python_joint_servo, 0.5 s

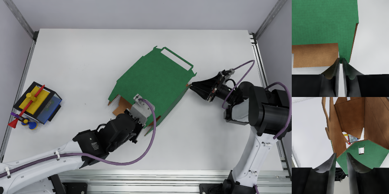R joints -11 130 46 80 -68 98, 403 -209 101, 53 84 -4, -21 9 -97, 21. L joints -58 77 43 -1 -14 -8, 228 12 126, 61 -55 -57, -67 -74 -1, 0. Camera 1 -7 860, 42 0 -91, 1 -100 0
right.servo_j([-0.186, 2.268, 0.807, 1.391, -1.186, 1.716])
right.gripper.move(0.021)
left.servo_j([-1.014, 1.347, 0.746, -0.018, -0.249, -0.132])
left.gripper.move(0.000)

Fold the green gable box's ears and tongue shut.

right.servo_j([-0.177, 2.274, 0.850, 1.507, -1.176, 1.728])
right.gripper.move(0.022)
left.servo_j([-1.008, 1.325, 0.748, 0.035, -0.286, -0.141])
